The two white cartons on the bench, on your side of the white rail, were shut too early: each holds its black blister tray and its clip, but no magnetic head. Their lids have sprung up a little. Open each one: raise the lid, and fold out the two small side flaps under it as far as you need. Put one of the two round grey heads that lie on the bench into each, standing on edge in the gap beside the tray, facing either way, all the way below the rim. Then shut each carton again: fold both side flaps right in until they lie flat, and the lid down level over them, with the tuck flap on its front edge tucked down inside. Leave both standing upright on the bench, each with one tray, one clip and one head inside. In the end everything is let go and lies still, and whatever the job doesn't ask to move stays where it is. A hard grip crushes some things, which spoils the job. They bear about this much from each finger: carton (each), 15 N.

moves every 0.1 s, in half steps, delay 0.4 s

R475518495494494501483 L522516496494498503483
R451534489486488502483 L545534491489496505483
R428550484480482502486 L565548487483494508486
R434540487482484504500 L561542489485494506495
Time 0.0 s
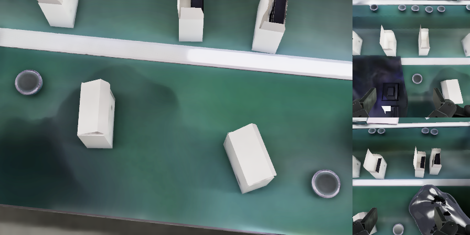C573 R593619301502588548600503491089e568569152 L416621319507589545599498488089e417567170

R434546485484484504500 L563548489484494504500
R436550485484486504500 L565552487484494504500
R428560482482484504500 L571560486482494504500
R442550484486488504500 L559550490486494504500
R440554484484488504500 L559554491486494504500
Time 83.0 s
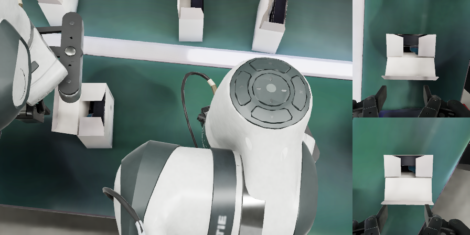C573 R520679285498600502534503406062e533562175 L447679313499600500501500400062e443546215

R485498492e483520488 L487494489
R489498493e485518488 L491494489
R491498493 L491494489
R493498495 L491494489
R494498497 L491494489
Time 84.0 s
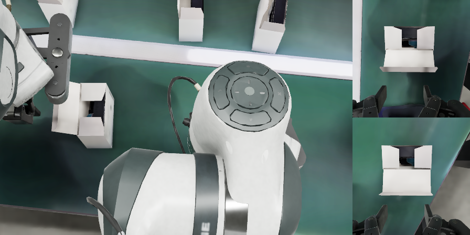C573 R516679283498600500533501406062e532563174 L443679313499600499500499400062e443546214

L504502498
hold
hold
hold
hold
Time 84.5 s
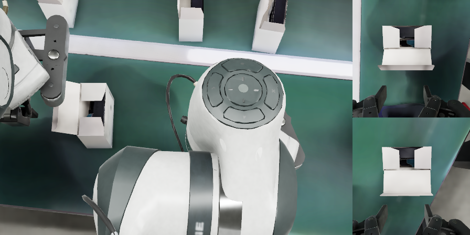C573 R517678283500600500532500405062e530565173 L443678312500600500499500400062e443547212

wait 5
R488528497 L504522504
R477556496 L505542506
R478560500 L505546508
R487574505 L503558510
R495580511 L503566510
R499564512 L501554512
R501552512 L503548510
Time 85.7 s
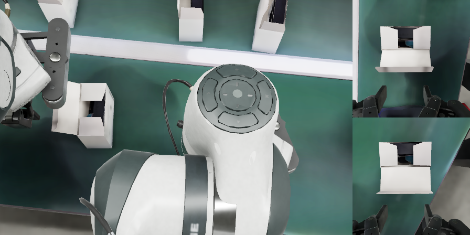C573 R515684282499600499533500405062e529564176 L444681311501600499499499400062e442546215

R501538512 L503542510
R503526512 L503530508
R509516511e494496517 L504520504
R511504511e498500504 L506508503
R515496512506498499500 L507498505505498506500
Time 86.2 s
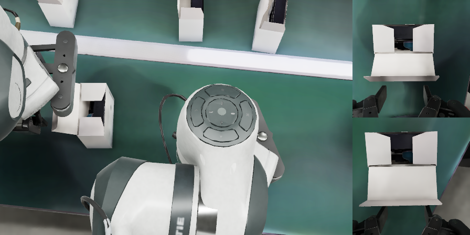C573 R514695282500600499532499405062e525563183 L445690311501600498499498400062e439544226

R517492510506498497500 L509492507505498506500
R521490508506498497500 L513486507505498506500
R523484508506498497500 L517480506507498505500
R527482505506496497500 L519472506505498506500
R528478503504496496500 L521468506504498504500
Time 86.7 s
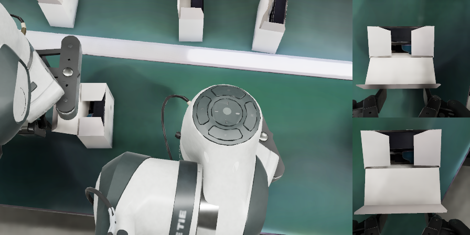C573 R515697282499600498532499405062e524562186 L446692310502600497499497400062e438543229

R530476501504496496500 L523462506
R532472501503496494500 L527460507
R534468500503496494500 L529460507
R538466502503496492500 L533464508
R541464506503496492500 L535468508
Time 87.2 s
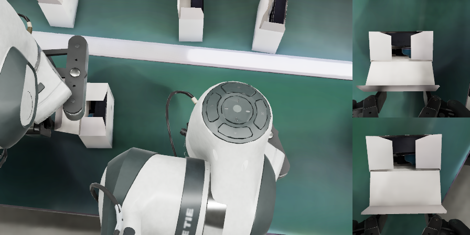C573 R516694283497600499531500405062e525561185 L449690310501600499499499400062e439544226

R545464507503496492500 L535474510
R547466509503498492500 L537480510
R549468509503498492500 L541488510e518506496
R551472508503496492500 L545496509e517504506
R551478510501496492500 L547506507
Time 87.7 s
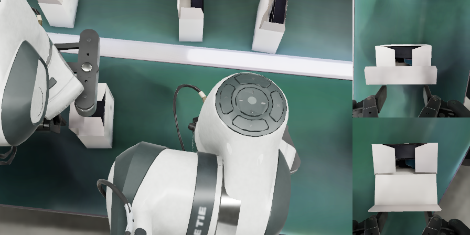C573 R518690284496600499532501405062e527561183 L454686311501600499499499400062e441545221

R551482510501496492500e486520481 L545514507
R549486511501496492500e484520486 L539524510
R552488512501496492500 L534530512
R554494514503498492500 L526534517
R558500516501498492500 L524534519
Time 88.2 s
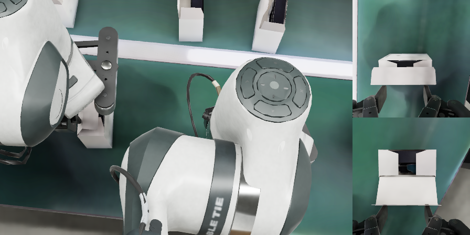C573 R523685286496600500532501405062e528562182 L461685311500600500499500400062e442545221

R560510516501498494500 L520528518
R560516516501498494500 L520524516
R556526514501496494500 L516518514
R550534513501496494500 L514514515
R540538512504496496500e488492542 L507510513
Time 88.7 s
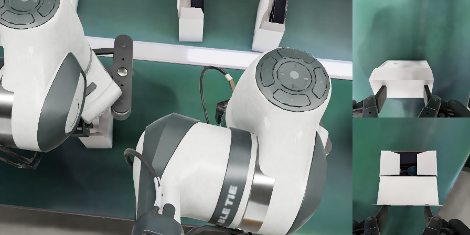C573 R528685289497600500532501405062e526562184 L464691311499600499499499400062e442544228

R529538511e490492541 L503506510
R523534508 L506488503
R521530506 L508468499
R517522504 L500440502
R514518502 L487416505
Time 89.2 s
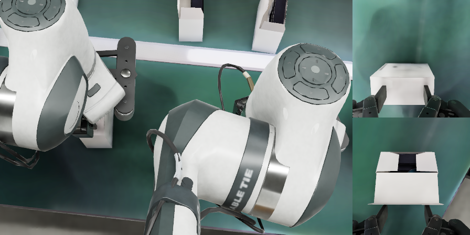C573 R535689291498600499532500405062e523561189 L465693311500600498500498400062e440544232

R512514503 L477396515507504505500
R513510505 L482410516507504505500
R515510504 L487436511507504505500
R516508502 L495464507504502504500
R518488498e498510478 L496482502
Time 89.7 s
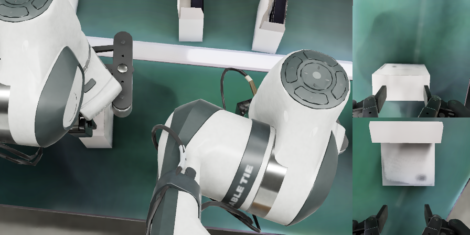C573 R536693291498600499532500405062e522561193 L465688310502600497502497400062e441544227

R519470492e503516453 L498490502
R513452493 L498492502
R507442491504498496500 L498492502
R507444491503498492500 L498492502
R509450493503500490500 L500494502
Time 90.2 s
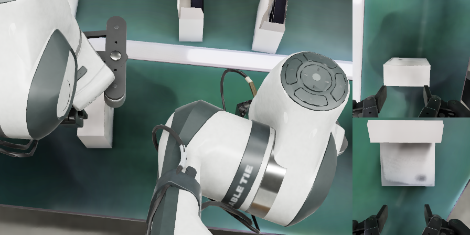C573 R536692291497600499532500405062e522561192 L464679312500600500501500400062e444546215

R511458493501500490500 L500496502
R511464495501500490500
R512468497501502490500
R510470497501502492500
R510472497501502492500
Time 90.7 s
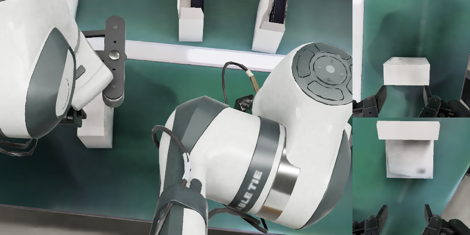C573 R534684290496600500533501406062e524563185 L463678312500600500500500400062e444547214

R510472497501502492500e490528467
R510476497501502492500e491528469
R512480497501502492500
R516486496501502492500
R516488496501502492500
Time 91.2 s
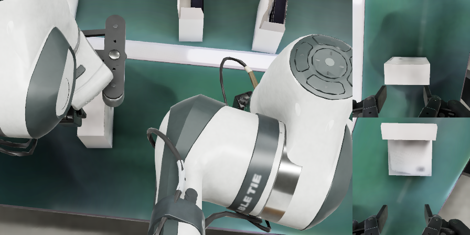C573 R533681290496600500533501406062e524565181 L463678312500600500500500400062e444547213

R516490496501502492500
R516490496501502492500
R512492497501502494500
R508494497
R506498497
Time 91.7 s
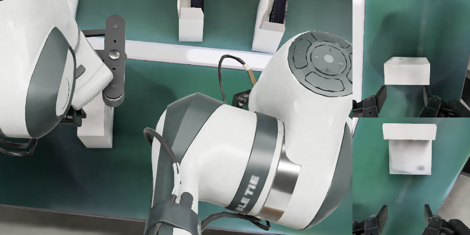C573 R533679290497600500533501406062e523566180 L463678312500600500500500400062e444547214

R504500498
R504502498
R504504498
hold
hold
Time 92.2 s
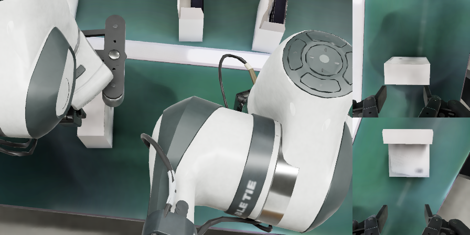C573 R534678290500600501533501405062e523568178 L463678312500600500500500400062e444547214

hold
hold
hold
hold
hold
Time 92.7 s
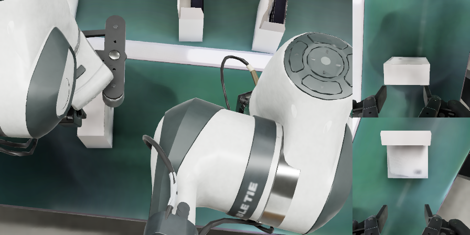C573 R535678289500600500532500405062e522568178 L463678312500600500500500400062e444547214

R505500510500482500510
R514500515502466498510
R522500522504454496508
R527502529504448496500
R532504531504446496500
R534504533504446496500
R534504533506446495500
R534504531506444495500
